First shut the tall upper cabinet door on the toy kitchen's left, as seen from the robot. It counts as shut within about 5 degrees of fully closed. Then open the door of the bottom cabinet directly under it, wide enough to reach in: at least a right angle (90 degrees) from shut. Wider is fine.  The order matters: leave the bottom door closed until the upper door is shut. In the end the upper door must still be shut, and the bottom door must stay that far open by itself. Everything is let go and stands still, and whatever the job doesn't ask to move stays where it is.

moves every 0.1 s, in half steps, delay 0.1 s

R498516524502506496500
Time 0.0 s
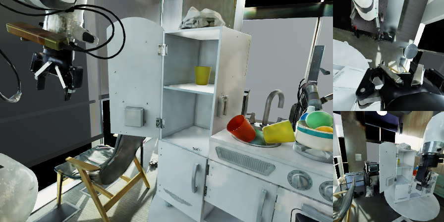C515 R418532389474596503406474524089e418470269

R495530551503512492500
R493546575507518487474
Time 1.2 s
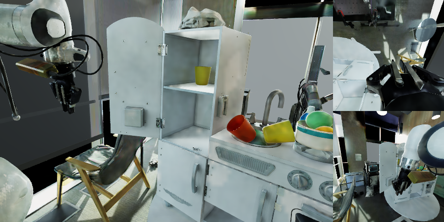C515 R415551419501598519415491551015e413464289

R508536600510534477486
R507530594510530479488
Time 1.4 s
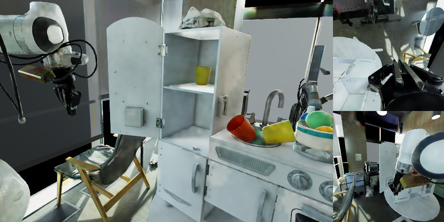C515 R416554425509597521419495558004e413464294

R506530598510532479500
R506532602512532479500
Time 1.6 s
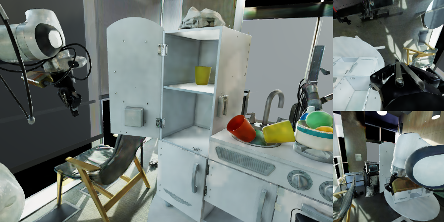C515 R416557431517596523423498564001e413463301

R505526596510530483500
R504528600512530483500
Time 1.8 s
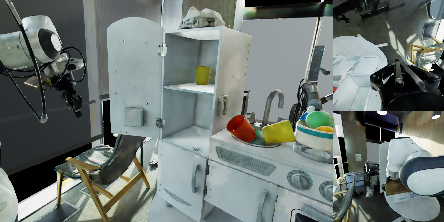C515 R417560436525594523428502569001e414463307

R506528606512532483499
R505526594511530487499
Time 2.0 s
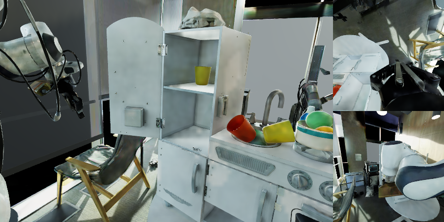C515 R417562442533591525433504574001e418463315

R504528598511532487499
R506528602511536485499
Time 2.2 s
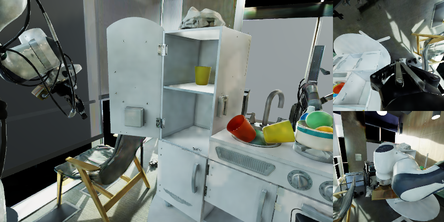C515 R418564447539589525438505579001e424464324

R505524592511532487499
R501530596511534487499
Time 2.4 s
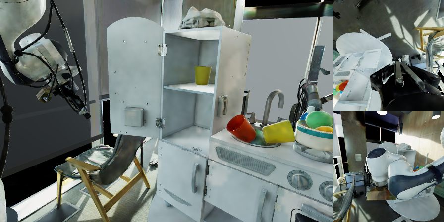C515 R419565453546585525445505584001e431467333

R506534600511536485499
R507528588509530485499
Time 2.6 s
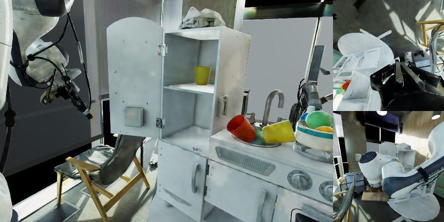C515 R420567459551583523452505588001e435471342

R509530594510532483499
R516528597510536479499
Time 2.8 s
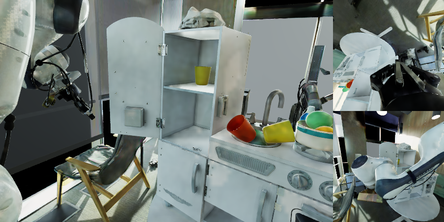C515 R420569463555581522457505590001e436474348

R514520585510532481499
R514520581508530483499
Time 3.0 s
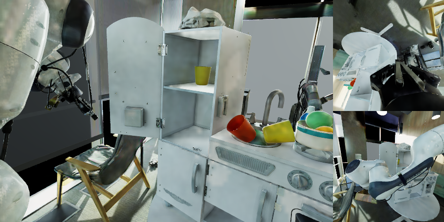C515 R421571470562576519466504594001e435481357

R517516575508528483499
R521510568508526483499
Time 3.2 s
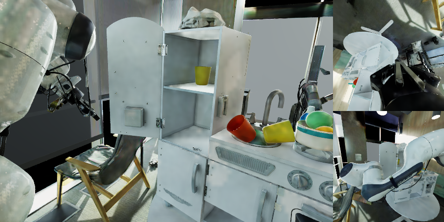C515 R422573474566574516472504596001e433486363

R518508561509522485499
R513504547507518489499
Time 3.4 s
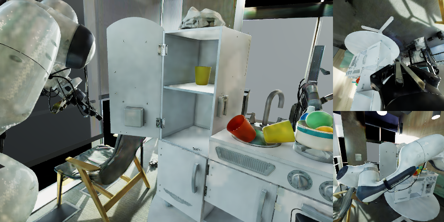C515 R424574478569571514477503597001e431491367

R514500539505516489499
R515494533505514489499
